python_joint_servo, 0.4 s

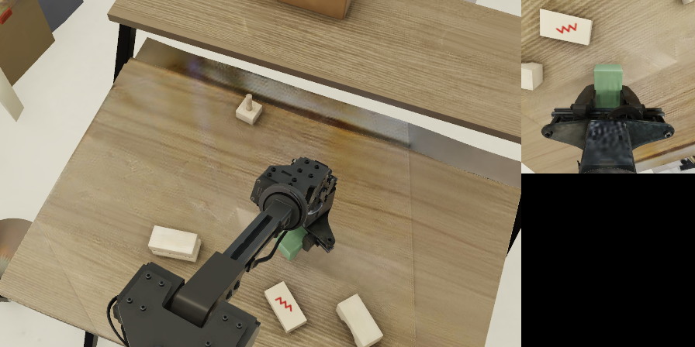R joints -8 14 19 2 56 20, 320 -38 58, 0 -1 -100, 48 88 0, 30. Camera 4 -102 847, 42 16 -89, 36 -93 0
arm.servo_j([-0.136, 0.249, 0.326, 0.039, 0.982, 0.341])
arm.gripper.move(0.030)

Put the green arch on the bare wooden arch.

arm.servo_j([-0.359, 0.123, 0.440, 0.036, 1.006, -0.605])
arm.gripper.move(0.016)
